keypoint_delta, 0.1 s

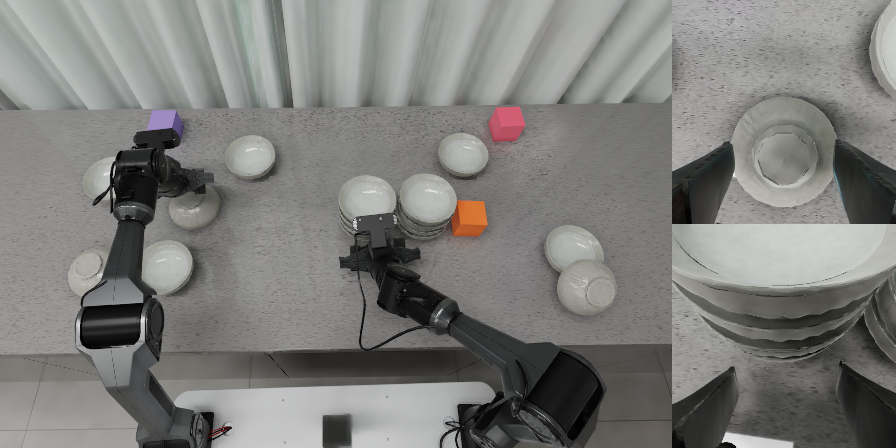R 82 803 346, -7 74 67, 99 -3 14, 66. L -324 765 466, -5 91 41, 99 0 12, 67. Camera 850, 0 90 44, 100 0 0

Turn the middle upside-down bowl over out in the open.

R498488495483490502491499507 L500500500504500501496500500
